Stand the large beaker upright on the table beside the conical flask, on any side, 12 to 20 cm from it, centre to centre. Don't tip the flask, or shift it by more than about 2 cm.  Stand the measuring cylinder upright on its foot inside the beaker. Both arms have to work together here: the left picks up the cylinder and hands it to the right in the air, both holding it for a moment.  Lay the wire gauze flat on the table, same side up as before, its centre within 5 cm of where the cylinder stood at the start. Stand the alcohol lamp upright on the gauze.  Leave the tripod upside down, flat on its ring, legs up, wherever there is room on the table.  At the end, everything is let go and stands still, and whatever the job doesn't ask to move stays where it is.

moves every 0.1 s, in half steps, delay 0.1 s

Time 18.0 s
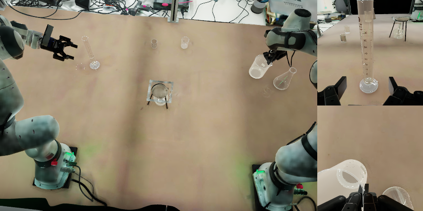C565 R661777444502600500599498512004e648649344 L391773456591540490489499401076e357665380

R490512522500496504497 L500488509501500494500
R490508522500496504497 L500488509
R491506520500496504497 L501488507
R491506520500496504497 L501490507
R489506519500496504497 L501490507
R489506519500496504497 L501490507
R489506519500496504497 L501490507
R491506520500496504497 L501490507
R489506519500496504497 L499492506
R490506518 L499494506
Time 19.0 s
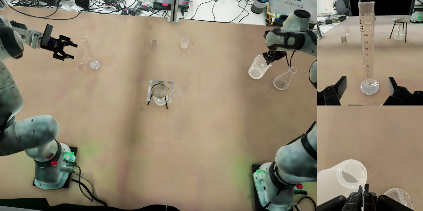C565 R661778445502600500599498513004e648649344 L391772457592538490490499401076e357666380

R491504516 L498498504
R491504513
R491504513
R491504511
R491504511
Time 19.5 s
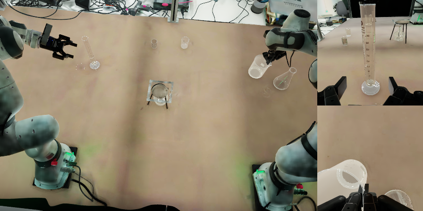C565 R661778446501600500599499513004e648650345 L391772457592537490489500401076e356667380

R491504511
R491504511
R491504511
R492504510
R492504507
R495504502
R495504497
